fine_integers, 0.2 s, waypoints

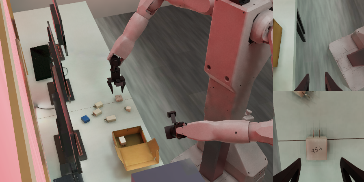R 364 -568 63, 11 24 -96, 92 -40 0, 60. L 387 -53 132, -28 -60 -75, -91 41 1, 23. Base. Head -44 60. Camera 1360 852 1548, -48 -59 -65, -78 63 0
36365,-56841,6315,-24885,-16396,-3354,6024,38683,-5264,13158,13477,-20884,5000,2289,0,0,0,-7648,10402

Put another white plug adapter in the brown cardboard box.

36237,-56647,5745,-24893,-16630,-3231,6090,38679,-5264,13155,13475,-20889,4993,2418,-26,-17,-6,-7647,10402
